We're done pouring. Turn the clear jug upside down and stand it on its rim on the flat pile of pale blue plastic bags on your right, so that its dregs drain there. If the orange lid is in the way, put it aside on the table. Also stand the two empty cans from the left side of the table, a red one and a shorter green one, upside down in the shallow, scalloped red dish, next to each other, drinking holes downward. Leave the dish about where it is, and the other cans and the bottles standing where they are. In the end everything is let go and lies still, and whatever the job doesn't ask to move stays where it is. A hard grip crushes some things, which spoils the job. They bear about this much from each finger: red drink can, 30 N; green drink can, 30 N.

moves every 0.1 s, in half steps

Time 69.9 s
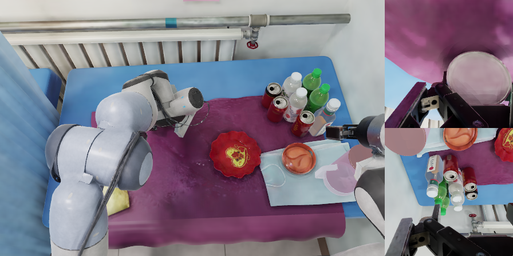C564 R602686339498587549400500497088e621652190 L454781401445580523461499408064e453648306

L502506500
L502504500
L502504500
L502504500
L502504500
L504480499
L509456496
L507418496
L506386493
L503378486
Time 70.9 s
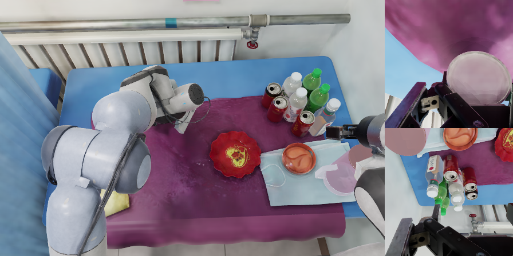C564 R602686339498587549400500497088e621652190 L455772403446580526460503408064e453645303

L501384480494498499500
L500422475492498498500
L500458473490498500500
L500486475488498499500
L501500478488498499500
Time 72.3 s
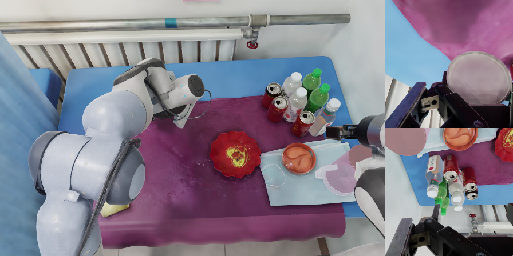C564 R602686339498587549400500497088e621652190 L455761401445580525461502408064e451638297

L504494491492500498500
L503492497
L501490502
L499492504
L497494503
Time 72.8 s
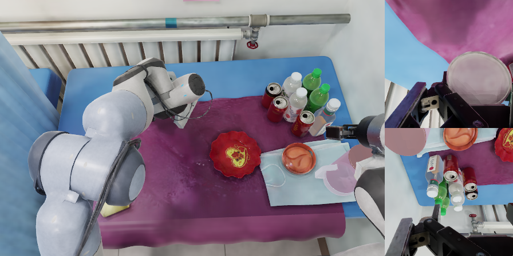C564 R602686339498587549400500497088e621652190 L455761400446581523460500408064e451638297

L497494503
L499494504
L500494502
L500494502
L499494504
L499494504
L499494504
L499494504
L511492496493500496500
L523492491487502495500
L543490483479506491500
L559490477474508488500
L572488472467510484500
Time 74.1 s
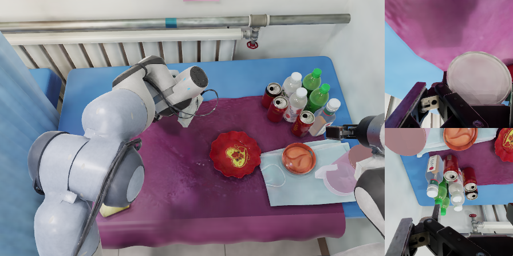C564 R602686339498587549400500497088e621652190 L462760396451586514458491410064e451638296

L579488469463512483500
L562490480470510487500
L564494482471510485500
L569500479467510482500
L557506485473508485500
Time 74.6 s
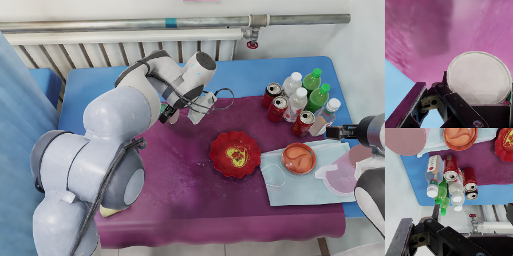C564 R602686339498587549400500497088e621652190 L476756388461592498449476417064e452638296

L563508486471508483500
L572510484468508480500
L560512489473508482500
L566510491472508479500
L571510486471508477500
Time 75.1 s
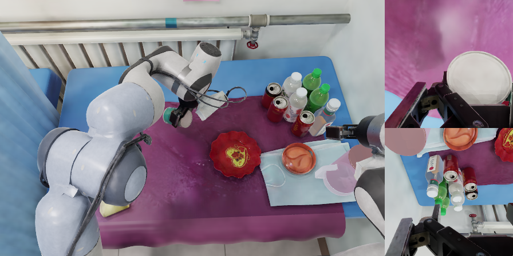C564 R602686339498587549400500497088e621652190 L488754381472594482440468426064e453641299

L560510491473506482500
L566510491474508480500
L573510486471508477500
L562510490476506480500
L566510491475506476500
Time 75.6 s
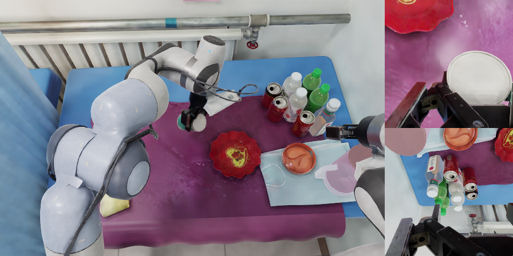C564 R602686339498587549400500497088e621652190 L501753375484593467431465437064e454645303

L571510486471508473500
L560510491477506476500
L564510490475506476500
L571510486474506471500
L560510489477504476500
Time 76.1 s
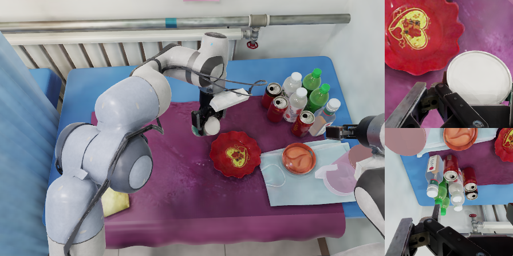C564 R602686339498587549400500497088e621652190 L514751369497588452421469448064e454651308

L564512488477504474500
L572510484476504472500
L560510489479502475500
L565510486478502472500
L572510484477502468500
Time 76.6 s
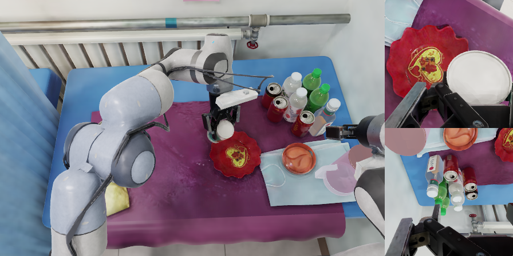C564 R602686339498587549400500497088e621652190 L527749363510580440413478456064e455657312

L558512489479502475500
L563512486480502473500
L572512482477502468500
L560512487480500473500
L561516485480500473500
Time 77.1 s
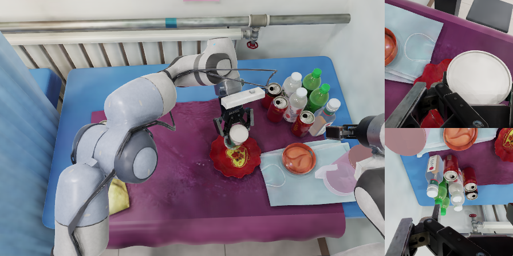C564 R602686339498587549400500497088e621652190 L540747357522568430408491462064e456663315

L558520487482500473500
L547520490483500477500
L533536498487498487500
L519546505490496491500
L513552507493496496500
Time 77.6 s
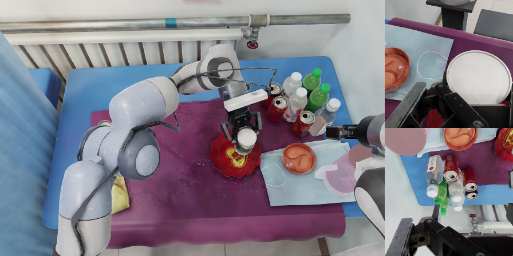C564 R602686339498587549400500497088e621652190 L547749354528560425407500464064e457669318

L513550507495496497500
L513548507
L512544509
L512544511
L509544512
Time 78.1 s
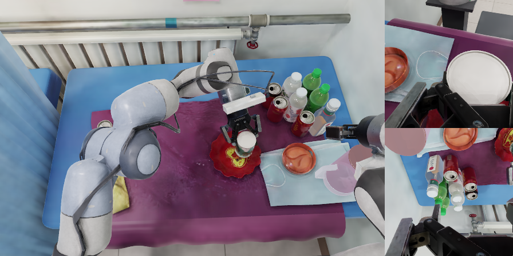C564 R602686339498587549400500497088e621652190 L548753353529557424406501465064e457672319

L509548512
L509544512499496504500
L509540512499496504500
L507536512501496504500
L506532510501496504500
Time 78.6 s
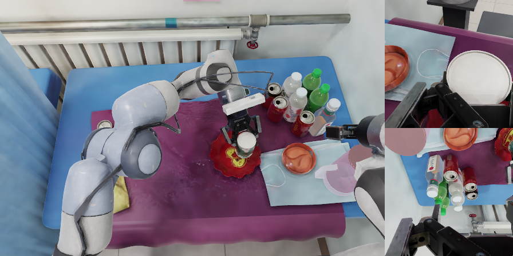C564 R602686339498587549400500497088e621652190 L548754354530557423407502464064e457674319

L506530510501496504500
L506530510501496504500
L506530510501496506500
L506530510501496506500
L506530510501496506500
L506530510501496506500
L506532510501496506500
L504530509501496506500
L503524507501496506500
L503518507501496504500
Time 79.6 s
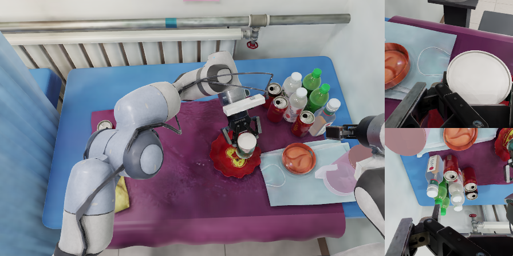C564 R602686339498587549400500497088e621652190 L549757354531556423407502464064e458676320

L501514506503496505500
L501512506503498505500
L499510506501498506500
L499510504501498506500
L499510504501498506500
L497512503501498506500
L497512503501498506500
L497512503501498506500
L497512503501498506500
L497512503501498506500
L497510503501498506500
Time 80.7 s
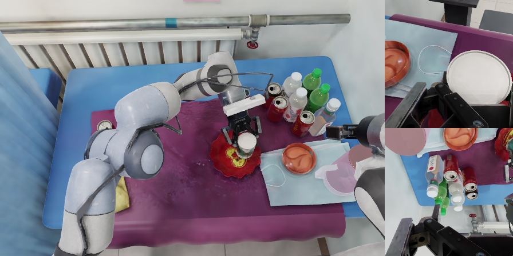C564 R602686339498587549400500497088e621652190 L549757355531557424407501463064e458676320

L500508502
L500506502
L500504502
L498502501
L497502503
L498502501
L498502501
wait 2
L498502501
L498502501
L498524501
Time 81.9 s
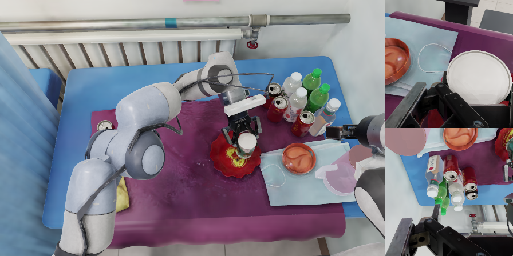C564 R602686339498587549400500497088e621652190 L549758355531557424407500463064e459677320

L498544500504500501500
L500562500
L500570498
L499560496
L497546497505504497500
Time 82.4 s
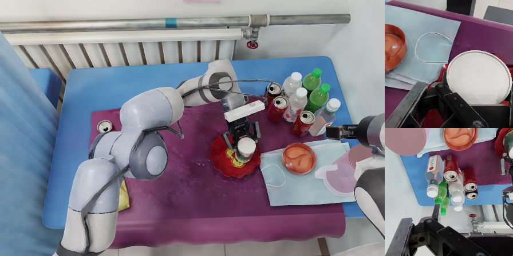C564 R602686339498587549400500497088e621652190 L550768354531557424408498460064e460680321

L496528501505506495500
L495516505507506496500
L493508504507506496524
L495508505507506497524
L493506503505506497524
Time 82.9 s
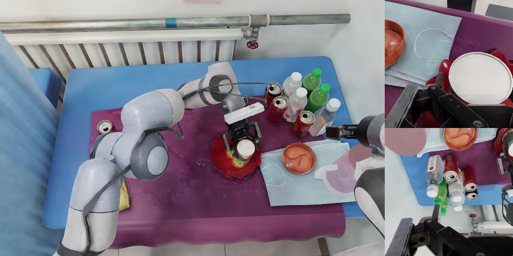C564 R602686339498587549400500497088e621652190 L550770354532558425408499461083e460682321

L493506503505506497510
L493506503505506497500
L493506503505506497500
L493506503505506497500
L494504501505504497500
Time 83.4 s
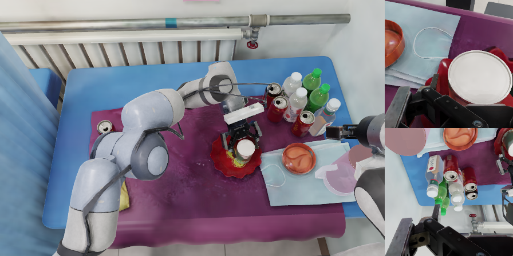C564 R602686339498587549400500497088e621652190 L550771354531558425408500462088e460682321

L496504501
hold
hold
L493484511
L486470524
L477442546
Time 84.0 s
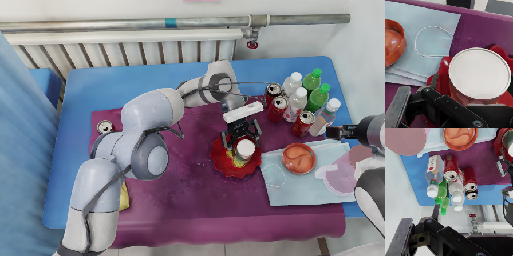C564 R602686339498587549400500497088e621652190 L549769357531559426407501462088e460682321

L469420561
L466394568
L465380570500502502500
L450422554503512505500
L438472539509522506500
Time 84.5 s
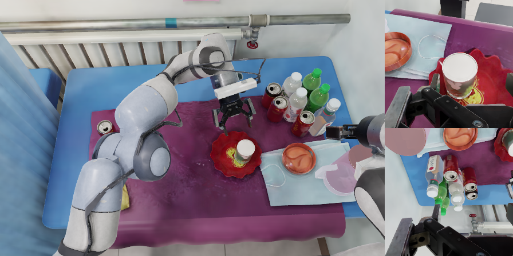C564 R602686339498587549400500497088e621652190 L540750368527561425405502468088e462684321

L445510524509522506500
L442536513510526502500
L434546509510530502500e513530499
L430542508510530502500
L422534511510534502500
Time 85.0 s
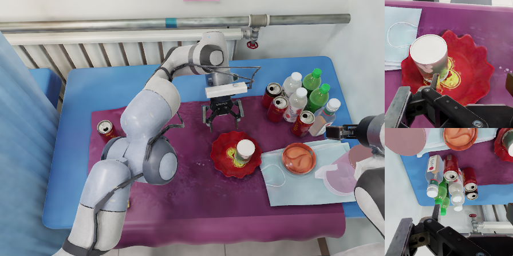C564 R602686339498587549400500497088e621652190 L527757371511567427401501485088e465690321

L415528511510536502500
L418522510507534504500
L416520509505534505500
L410516508503536505500
L414514507503536505500
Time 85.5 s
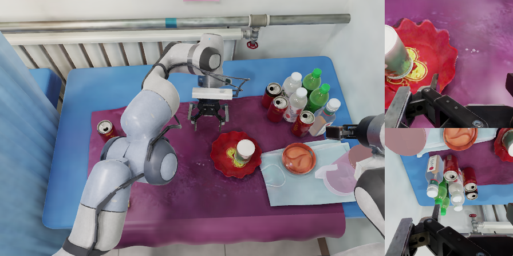C564 R602686339498587549400500497088e621652190 L511763374494572430400499507088e465691321

L410510508501536506500
L404506506498538508500
L407504503496538507500
L405498504494538509500
L401494504494538509500
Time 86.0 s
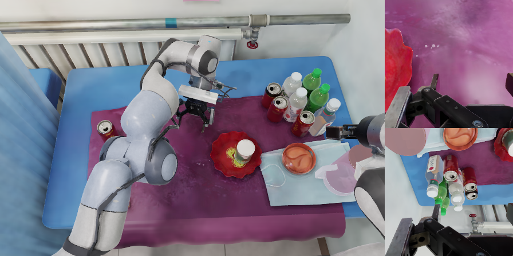C564 R602686339498587549400500497088e621652190 L495767378476572435405495530088e464691321

L403490504491536510500
L400486506489538510500e492464498
L398478505487538511500
L400476506487536511500
L400470506487536513500
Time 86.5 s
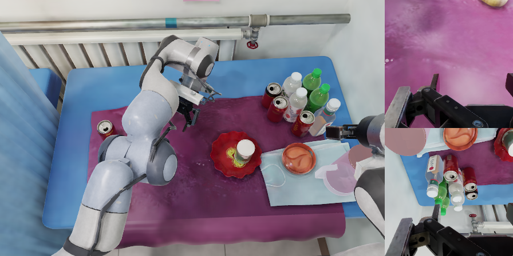C564 R602686339498587549400500497088e621652190 L478767382458568440414492551088e464691321

L400466506485536513500
L403464504483534512500
L401458504480532514500
L401456504478532513500
L405456504476530513500
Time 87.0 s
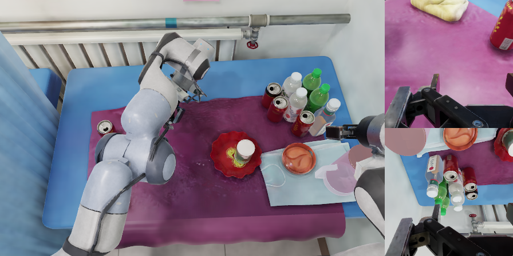C564 R602686339498587549400500497088e621652190 L461763387441559445427491568088e463689321

L405452504474530513500
L405448504474530514500
L411448504474528514500
L413452496474524513500
L418458491477520511500
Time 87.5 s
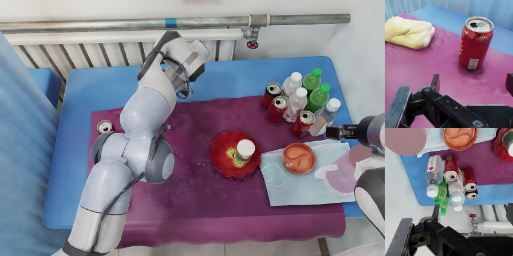C564 R602686339498587549400500497088e621652190 L445757391428548450441495581088e461687321

L423466486479518510500
L440474484484512507500
L447486480489508504500
L453494475491506502500
L455498473494506501500
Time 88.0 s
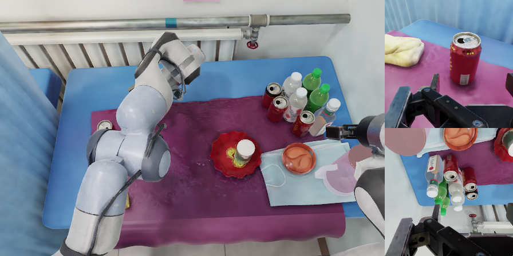C564 R602686339498587549400500497088e621652190 L438755390423542452446498584088e459682321

L457498474494504501500
L461496473494502501500
L469494476
L471496477
L471498477
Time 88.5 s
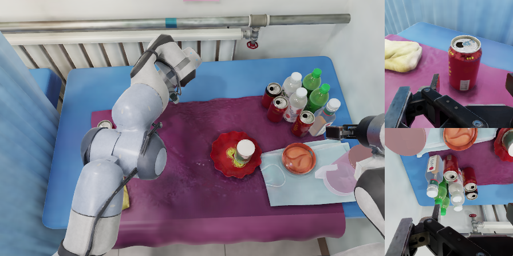C564 R602686339498587549400500497088e621652190 L434756389423541451447500585088e457679321

L469500476
L471498477
L474496478
L480492481
L484492482
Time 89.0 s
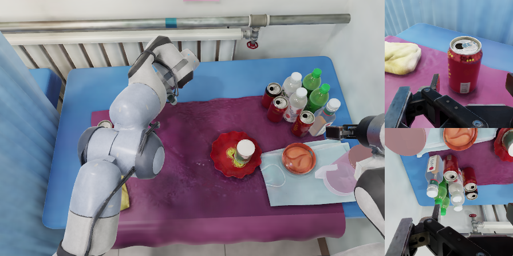C564 R601686339498587549400500497088e621652190 L432756388423541451447501585088e456677321

L485492484
L485494484
L485494484
L485494484
L485494484
L486496482
L488500481
